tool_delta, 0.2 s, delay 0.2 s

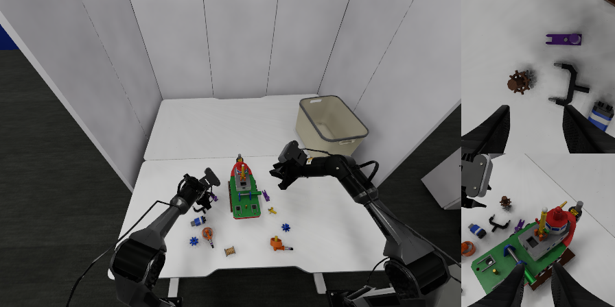R 139 586 419, -63 66 41, 55 1 83, 24. L -154 766 437, -11 89 44, 59 42 -69, 45. Camera 929, -2 76 65, 100 3 0

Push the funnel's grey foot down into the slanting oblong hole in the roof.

R500500500500500500501 L451535532475485425501
